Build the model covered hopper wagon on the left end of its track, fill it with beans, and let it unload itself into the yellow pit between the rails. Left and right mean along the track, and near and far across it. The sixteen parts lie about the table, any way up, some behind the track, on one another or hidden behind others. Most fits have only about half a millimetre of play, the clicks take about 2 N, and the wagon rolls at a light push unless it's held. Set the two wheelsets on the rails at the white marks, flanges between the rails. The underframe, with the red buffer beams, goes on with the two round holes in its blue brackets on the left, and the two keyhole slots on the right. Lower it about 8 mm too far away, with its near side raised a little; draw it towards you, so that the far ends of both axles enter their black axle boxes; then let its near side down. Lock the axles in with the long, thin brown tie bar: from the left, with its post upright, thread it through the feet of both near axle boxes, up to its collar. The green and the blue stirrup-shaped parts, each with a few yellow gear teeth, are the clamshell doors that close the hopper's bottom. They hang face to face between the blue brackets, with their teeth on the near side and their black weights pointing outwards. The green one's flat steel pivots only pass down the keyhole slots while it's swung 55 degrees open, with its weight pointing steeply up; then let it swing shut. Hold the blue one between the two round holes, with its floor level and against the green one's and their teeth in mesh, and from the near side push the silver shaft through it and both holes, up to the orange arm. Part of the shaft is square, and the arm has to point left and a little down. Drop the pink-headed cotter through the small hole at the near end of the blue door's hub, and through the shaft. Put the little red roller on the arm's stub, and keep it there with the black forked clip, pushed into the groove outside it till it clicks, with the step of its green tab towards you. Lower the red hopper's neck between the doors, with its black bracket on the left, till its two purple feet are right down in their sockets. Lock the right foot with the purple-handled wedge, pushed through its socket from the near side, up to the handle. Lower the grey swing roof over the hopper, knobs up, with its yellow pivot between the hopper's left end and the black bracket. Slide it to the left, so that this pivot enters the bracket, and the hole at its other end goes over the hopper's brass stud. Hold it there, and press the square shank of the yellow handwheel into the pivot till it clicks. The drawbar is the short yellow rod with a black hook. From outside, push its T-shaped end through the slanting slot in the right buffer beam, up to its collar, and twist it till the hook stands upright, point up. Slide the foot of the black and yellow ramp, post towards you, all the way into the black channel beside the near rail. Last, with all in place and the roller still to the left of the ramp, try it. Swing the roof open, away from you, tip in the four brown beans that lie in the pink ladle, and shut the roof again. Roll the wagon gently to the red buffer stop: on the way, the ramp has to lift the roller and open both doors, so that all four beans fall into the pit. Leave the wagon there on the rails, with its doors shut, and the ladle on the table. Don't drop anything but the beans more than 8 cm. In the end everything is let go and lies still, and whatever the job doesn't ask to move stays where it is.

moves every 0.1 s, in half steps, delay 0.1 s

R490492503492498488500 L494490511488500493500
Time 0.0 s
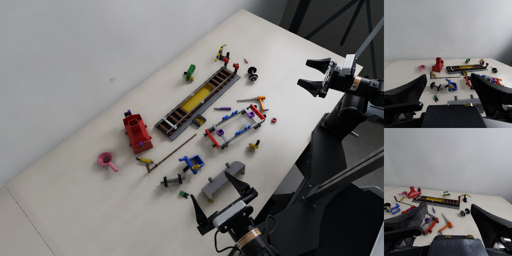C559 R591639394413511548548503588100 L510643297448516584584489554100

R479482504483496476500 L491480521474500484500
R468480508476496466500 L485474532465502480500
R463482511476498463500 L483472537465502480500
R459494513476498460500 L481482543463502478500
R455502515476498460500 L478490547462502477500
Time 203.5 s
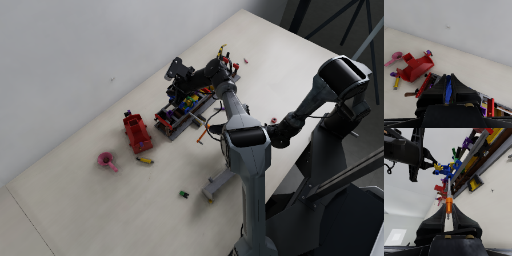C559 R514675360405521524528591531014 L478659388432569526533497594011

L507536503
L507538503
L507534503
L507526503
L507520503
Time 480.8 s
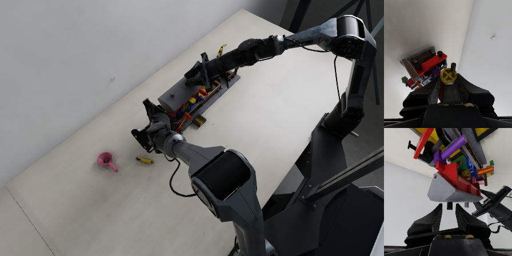C559 R493654394413549496505501400031 L470666368489562577447430548036

hold
R501500498502500501469
R501500498502500501469
R500500500500500500484
R502502501498502499489
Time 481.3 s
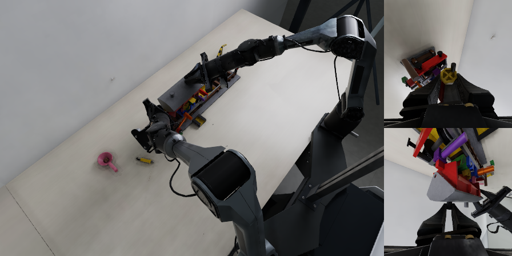C559 R493654393413549495506502400012 L470666368489562577447430548036

R502502501498502499489
R502502501498502499489
hold
hold
hold
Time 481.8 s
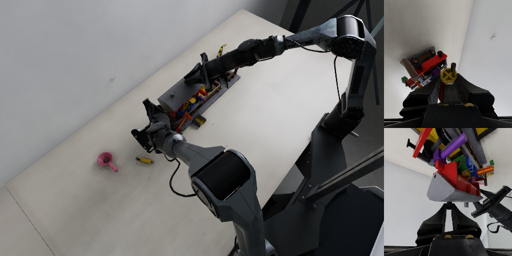C559 R493654393413549495506501400012 L470666368489562577447430548036

hold
R501498506498502499490 L499498502
R501496508495502496490 L498498503
R501496508 L498498503
R499496504 L498498503
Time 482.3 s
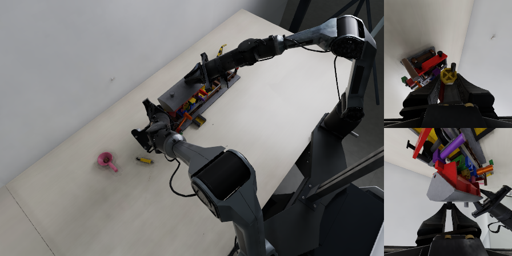C559 R493654393414550495505499400012 L470666368489562577446431548036

R500498503
R500498503 L498498503
R500496503
R499498504
R500498503
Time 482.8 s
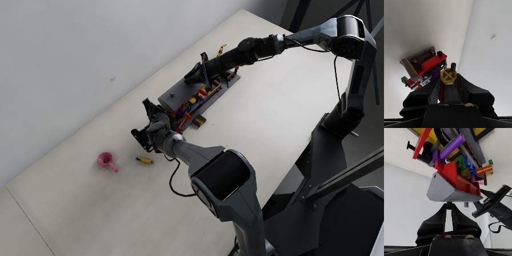C559 R493654394414551495505499400012 L470666369489562577447431548036

hold
hold
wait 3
R498496496
R496494492
R495494493
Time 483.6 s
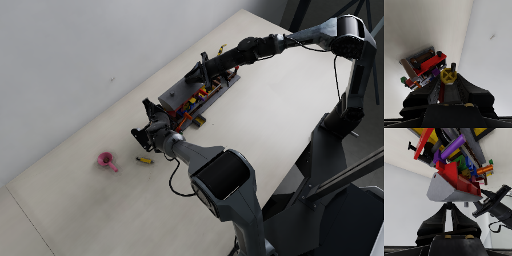C559 R493654394414551495505499400012 L470666369489562577447430548036

R493496492
R495496493
R495498493
R497498495
R497498495
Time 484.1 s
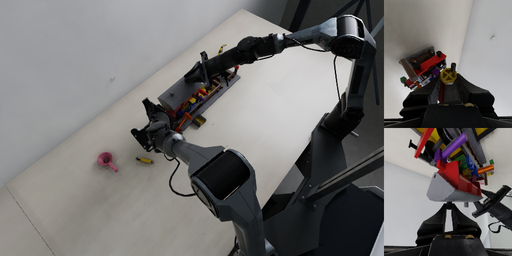C559 R493653394414551495505499400012 L470666369489562577447430548036

R497498495
R498498496
hold
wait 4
R498498499
hold
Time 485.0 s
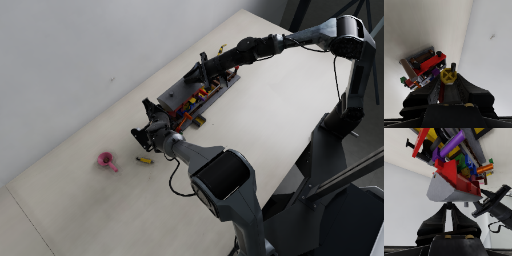C559 R492653393414551495505499400012 L470666369489562577447430548036

R497498498
R495498496
R495498496
R494498495
R494498495
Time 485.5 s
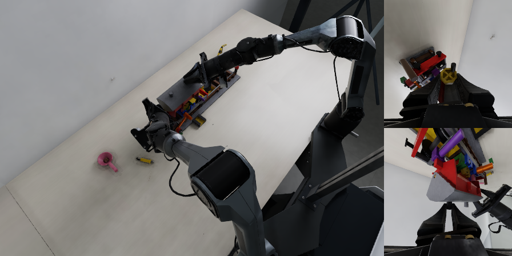C559 R492653393414551495505499400012 L470666369489562577447430548036

R494498495
R495498493
R497498495
R497498498
R495498496
R497498495
R498500496
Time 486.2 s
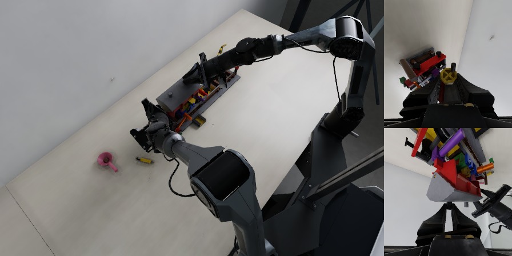C559 R491653393414551496505499400012 L469666368488562577447430548036

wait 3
L503498500
L506498499
L506498499
L506498499
R498500496 L506498499
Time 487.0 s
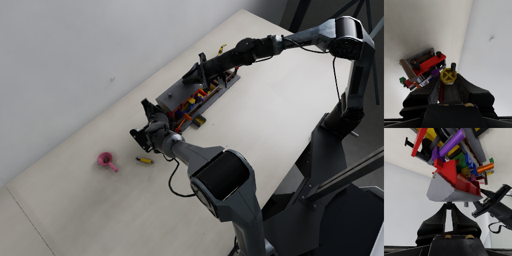C559 R491653393414551496505499400012 L469666368488562577447430548036

R497500495 L506498499
R495498493 L506498499
R495498493 L506498499
R493498492 L504498501
R493498492 L506498502
R493498492 L506498502
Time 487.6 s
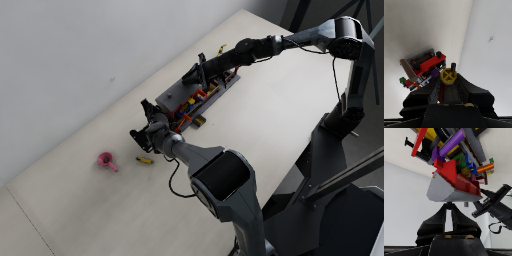C559 R490653392414551496505499400012 L468666368487563577446430547036

R495498493 L507498503
R497498495 L509498505
R497498495 L507498503
R497498495 L507500503
R497498495 L507498503
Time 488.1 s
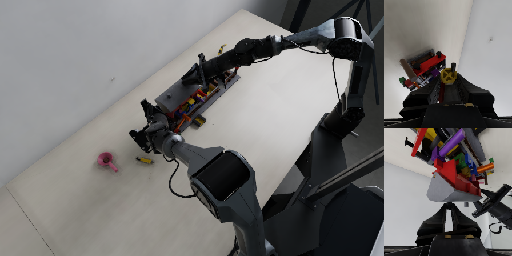C559 R490653392414551496504499400012 L468666368487563577446430547036

R497498495 L507498503
R497498495 L507500503
R497498495 L506500502
R497498495 L506500502
R497498495 L506500502
R497498495 L506500502
R497498495 L506500502
R497498495 L506500502
R497498495 L506500502
R497498495 L506500502
R498498493 L505498504
R496498492 L505496504501504498490
R496498492 L506494505
R496498489499498502490 L506494505
R496498489 L506492505
R496498489 L508490506
R497498490 L508490506
R497498490 L507488508
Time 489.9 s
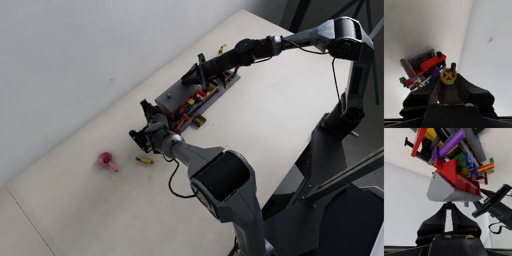C559 R490653392414551496505499400012 L468666367487563577446431548036

R497498490 L508488509
R497498490 L508488509
R497498490 L507488508
R497498490 L508488509
R497498490 L508488509
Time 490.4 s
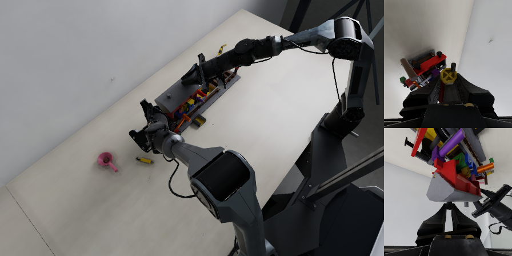C559 R490653392414551496505499400012 L468666367487563576446431548036

R497498490 L508488509
R497498490 L508488509
R497498490 L508488509
R499498492495498503490 L508486509
R498498493493498505490 L510486510
R499498494493498505490 L510484510
R498498493495498503490 L510484510
R501498493 L511482512
R501498493 L511480512503506500490
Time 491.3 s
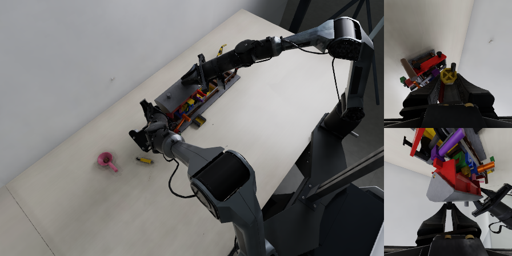C559 R490653392413549495504498400012 L468666367487564576446431548036

R501498493 L510480513503506500490
R501498493 L510478513503506500490
R501498493 L510478513503506500490
R501498493 L510476513506504499490
R499498494 L509476515506504499490
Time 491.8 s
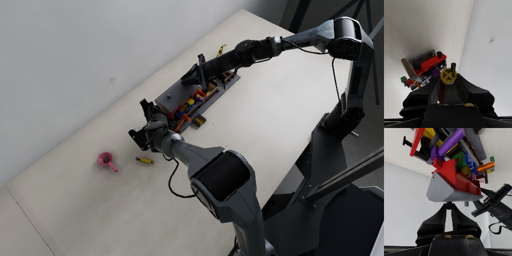C559 R490653392413549495504498400012 L468666367487565575446432549036

R499498494 L509474515506504499490
R501498493 L509474515506504499490
R501498493 L509472515506504499490
R499498494 L509472515506504499490
R499498494 L510472516506504499490
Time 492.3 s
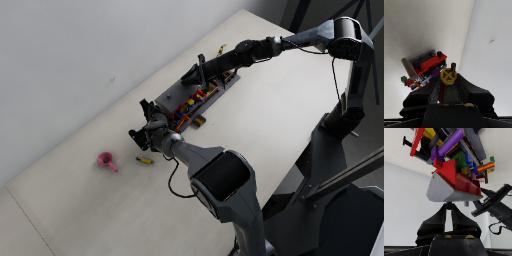C559 R490653391413549495504498400012 L468666367488565575445432549036

R499498494 L510474516507506501490
R501498493 L510472516507506501490
R499498494 L509472515507506501490
R499498494 L510474516507504501490
R499498494 L510472516507504501490
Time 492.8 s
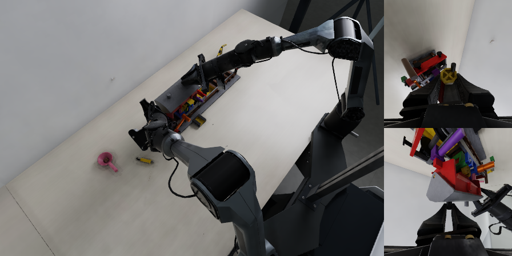C559 R490653391413549495504498400012 L468666367488565575446432550036

R501498493 L509474515507504501490
R501498498 L504478514507502501490
R503500502497500500490 L503480512507502501490
R503500505 L503484510507502501490
R505500507 L501490508
R507500508500502500490 L501492508
R507500508 L501496506
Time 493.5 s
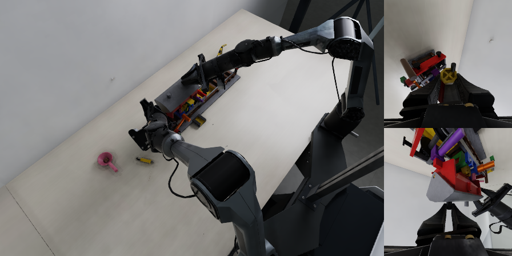C559 R490653392413548495504497400012 L468666367487564576447431549036

R508502509 L499500504
R508502512 L498504503503500500490
R510500513 L498502503
R509500515498504499490 L498500503
R509500515 L496500499
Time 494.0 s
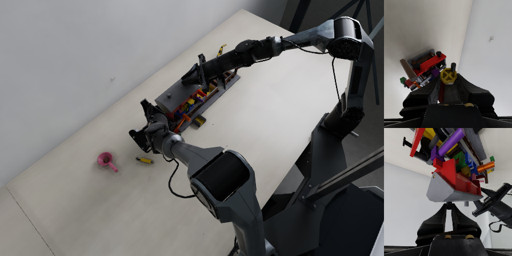C559 R490653392413548495504497400012 L468666368488563577447430548036

R509500515 L493502497
R509500515 L491502493
R509500515 L488502490
R507500511 L483502486
R505500509 L477502484
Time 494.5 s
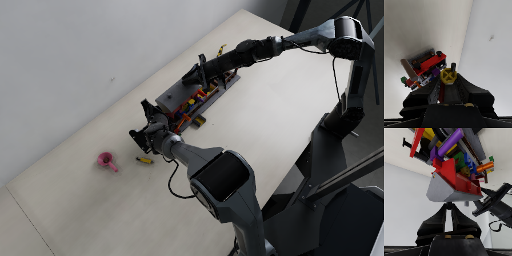C559 R491653392413549495504497400012 L469666367489562577447430549036

R504500511 L474502482
R503502510 L471502479
R503500510 L469504481
R503502510 L469504481499494502490
R503502510 L469504481498494503490
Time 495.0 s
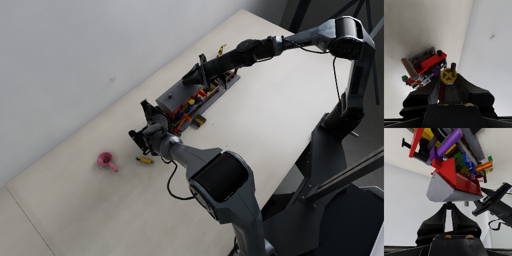C559 R491653392413549494504496400012 L469665367491562578447431549036

R501502508 L469504481498492503490
R501502506 L468504482498492503490
R501502506 L468504482498492503490
R501502506 L473504483498494503490
R501502506 L476504486498494503490
R499500504 L480504489498494503490
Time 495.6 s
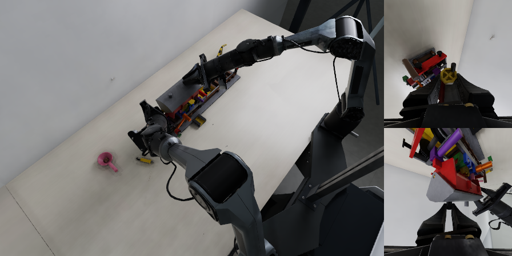C559 R491653392413549495504496400012 L468665366491562578447431549036

L485504493
R499500492 L488500498
R497500488 L488500498
R497500488 L490500500
R499500489 L493500499
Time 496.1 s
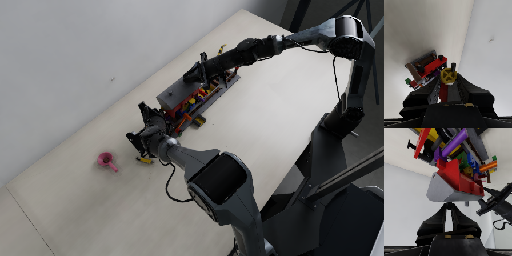C559 R492653394413549497501497400012 L467666365490563577447431549036

R499500489 L494498501
R497500490
R499500492
R498500493
R499500494
R499498494
R500500497
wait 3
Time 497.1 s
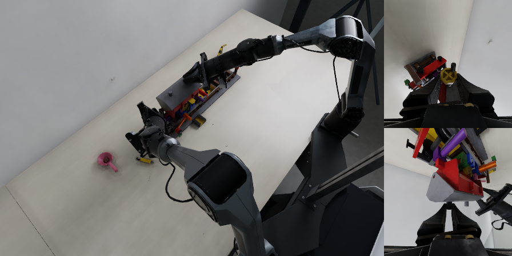C559 R491653394413549496502497400012 L466666365489562577447431549036

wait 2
L500506500
L500512500
L500516500
L500520500
L503524502
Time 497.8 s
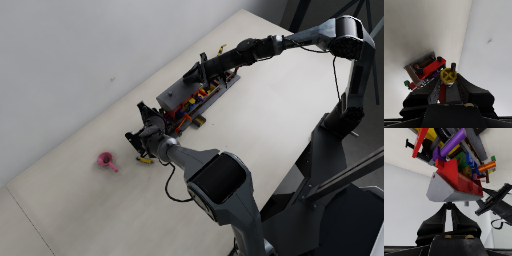C559 R491653394413549496502497400012 L466666365489562578448430549036

L506526502
L510520503
L515518504
L513514503
L513514503
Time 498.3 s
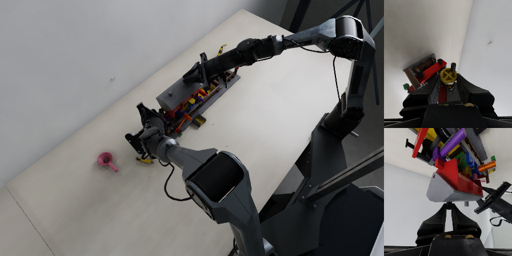C559 R491653394413549496502497400012 L465668366487562578448429548036

L513514503
L512514502
L512514502
L512514502
L510512500
L507508501
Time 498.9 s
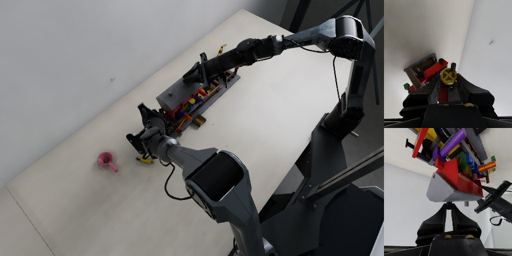C559 R491653394413549496502497400012 L466669366488562577447430548036

hold
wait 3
R502500497
R503500493502498501490
R504500495
R504500495
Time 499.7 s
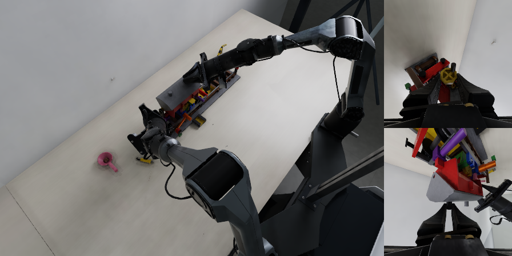C559 R491653394413548496503497400012 L467669366488562577447430548036

R504500495
R504500495
R504500495
R504500495
R504500495
hold
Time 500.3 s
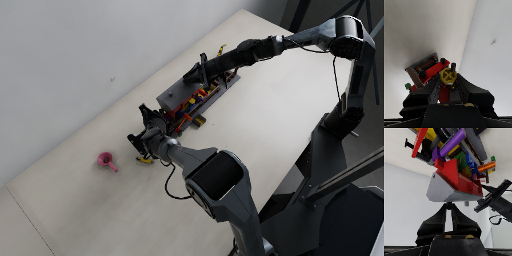C559 R492653393413548496503497400012 L467669366488562577447430548036

hold
hold
R500496503
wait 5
R501498506
R502498507499500502490
R501498506
R501498506
R501500506
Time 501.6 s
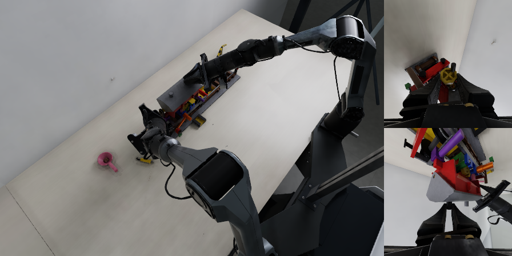C559 R492653393412548495504497400012 L467669366488562577447430548036

R501500506
R501500506
R502500504
hold
hold
